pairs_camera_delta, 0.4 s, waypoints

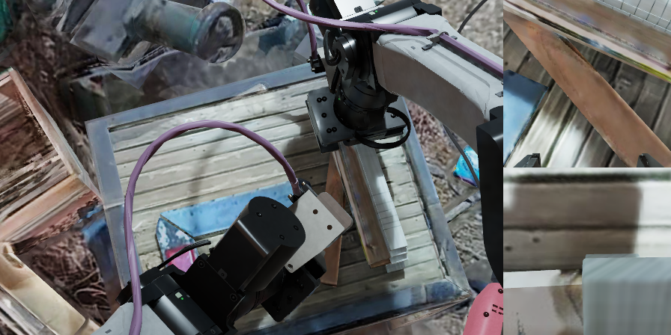R 117 -39 834, -3 32 95, 97 -23 11, 46. L 56 83 744, 51 -18 84, 65 72 -24, 39. Camera 799, 0 -33 -95

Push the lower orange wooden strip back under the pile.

R: position x=+3 y=-5 z=-11 rotation rx=+0.5 ry=+0.4 rz=+0.1 grip=-6 | L: position x=+12 y=+13 z=+10 rotation rx=-13.0 ry=-13.8 rz=-15.0 grip=-1
